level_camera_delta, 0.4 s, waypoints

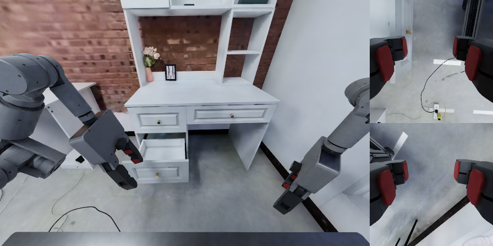R 427 557 256, -2 100 1, 74 1 67, 106. L -229 486 331, 26 97 1, 5 0 -100, 106. Base. Camera 317, 0 56 83, 100 1 0

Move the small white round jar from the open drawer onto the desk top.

R500500500500500500500 L500500500500500500500 B519494498
